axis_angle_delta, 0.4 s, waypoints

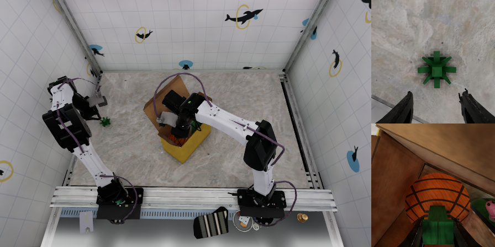R 238 52 167, 6 28 -96, 97 -23 -1, 27. L 375 467 98, 13 -23 -97, -86 -51 1, 45. Camera -165 -14 946, 50 4 -87, 2 -100 -3

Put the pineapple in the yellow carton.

right position: -0.2 -0.4 2.4; rotation: -0.60 0.80 0.03 0.8; gripper: 1.5
left position: 0.0 0.0 0.0; rotation: -0.39 0.68 0.62 0.1; gripper: 4.5
